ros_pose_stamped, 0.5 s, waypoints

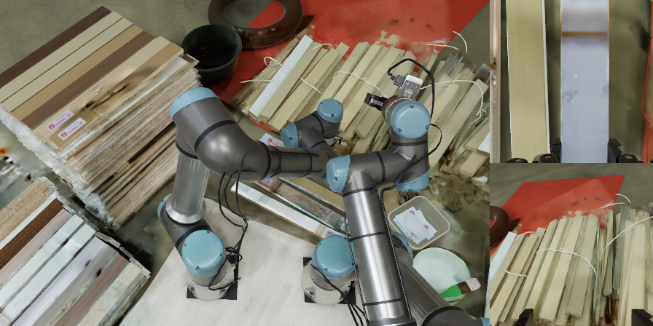R 344 -317 446, 70 -12 -70, -32 -94 -15, 88. L 391 -167 60, 0 1 -100, 85 -53 0, 42. Camera -472 22 1418, 54 4 -84, 4 -100 -2
right_pose: {position: {x: 0.3443, y: -0.3173, z: 0.4460}, orientation: {x: -0.905, y: 0.179, z: -0.387, w: 0.009}}
right_gripper: {position: 0.0876}
left_pose: {position: {x: 0.3913, y: -0.1674, z: 0.0600}, orientation: {x: -0.875, y: -0.484, z: -0.001, w: 0.003}}
left_gripper: {position: 0.0424}

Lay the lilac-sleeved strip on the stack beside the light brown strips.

left_pose: {position: {x: 0.4218, y: -0.1226, z: 0.2327}, orientation: {x: -0.908, y: -0.415, z: -0.038, w: -0.050}}
left_gripper: {position: 0.0028}
